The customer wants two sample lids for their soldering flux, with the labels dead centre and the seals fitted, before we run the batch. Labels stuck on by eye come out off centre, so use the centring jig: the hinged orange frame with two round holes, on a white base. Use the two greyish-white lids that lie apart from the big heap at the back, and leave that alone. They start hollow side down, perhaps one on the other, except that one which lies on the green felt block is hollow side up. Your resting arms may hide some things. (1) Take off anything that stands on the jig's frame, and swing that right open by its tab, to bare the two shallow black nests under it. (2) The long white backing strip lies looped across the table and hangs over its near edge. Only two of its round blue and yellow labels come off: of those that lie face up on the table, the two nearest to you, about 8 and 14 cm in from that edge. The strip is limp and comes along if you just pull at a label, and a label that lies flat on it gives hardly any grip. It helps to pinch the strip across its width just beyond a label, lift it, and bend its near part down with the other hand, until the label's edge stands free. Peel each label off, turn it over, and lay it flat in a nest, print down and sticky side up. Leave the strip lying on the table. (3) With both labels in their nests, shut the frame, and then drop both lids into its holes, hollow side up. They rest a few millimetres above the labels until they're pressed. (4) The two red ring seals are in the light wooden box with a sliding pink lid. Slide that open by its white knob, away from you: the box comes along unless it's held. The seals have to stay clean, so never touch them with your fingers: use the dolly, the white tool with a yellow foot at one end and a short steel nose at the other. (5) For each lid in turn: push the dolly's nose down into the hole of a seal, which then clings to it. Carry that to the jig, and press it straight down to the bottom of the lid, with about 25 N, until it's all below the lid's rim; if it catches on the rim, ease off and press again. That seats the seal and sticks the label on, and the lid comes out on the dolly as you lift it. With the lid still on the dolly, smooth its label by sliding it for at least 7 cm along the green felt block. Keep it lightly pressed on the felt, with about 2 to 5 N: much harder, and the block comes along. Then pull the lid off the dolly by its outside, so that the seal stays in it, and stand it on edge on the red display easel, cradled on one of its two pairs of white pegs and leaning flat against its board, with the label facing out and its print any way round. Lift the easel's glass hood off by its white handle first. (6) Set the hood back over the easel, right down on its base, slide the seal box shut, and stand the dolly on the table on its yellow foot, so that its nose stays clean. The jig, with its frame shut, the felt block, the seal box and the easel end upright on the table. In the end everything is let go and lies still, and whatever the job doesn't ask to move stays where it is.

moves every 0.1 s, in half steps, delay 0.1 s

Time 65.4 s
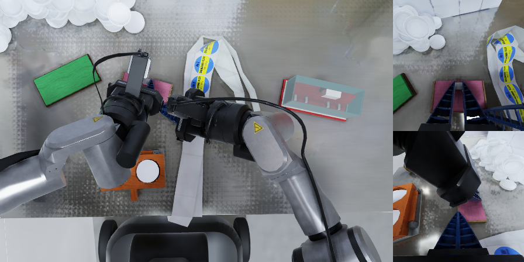C587 R480706276419555521525499597000e562648203 L474705293517576563597500474016e407630220

R505512494 L501502496500500500485
R505512494 L505502509
R505512494 L508502522
R505512494 L511502534
R505512494 L512502540
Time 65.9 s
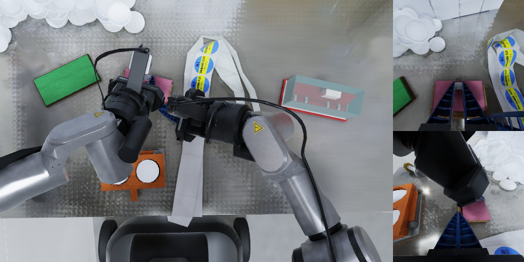C587 R480706276419555522525499597000e562648203 L474705295516576563597500475016e409630221

R505512494 L512502543
R505512494 L514502541
R505512494 L511502534
R505512494 L509502525
R505512494 L506502512
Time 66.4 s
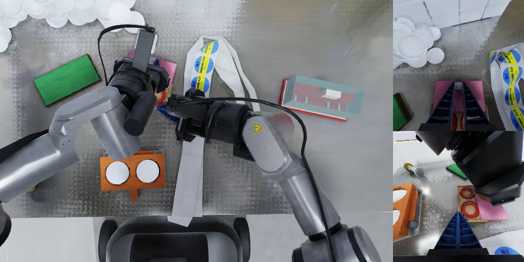C587 R480706276419555522525499597000e562648203 L477705306517576563597500475016e416628226

R505512494 L503502505
R505512494 L503502500499502502514
R505512494 L501502498499502502513
R505512494 L501502498500500500511
R505510494
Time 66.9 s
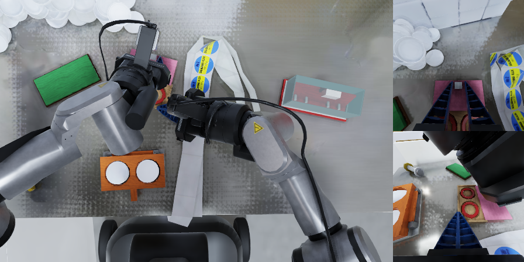C587 R480706276419555522526500597000e562648203 L478705308517576563597500474027e418628227

R505510494
R505510494
R505510494
R505510494
R505510494
R505510494
R505510494
R505510494
R505510494
R505510494
R505510494
R505510494
R505510494
R505510494
R505510494
R502498497 L498480499498498499500
R498486499500500500500 L498460499500498497500
R507472501501494498514 L489452494503474474500
R517460501501488496506 L482460484503452451500
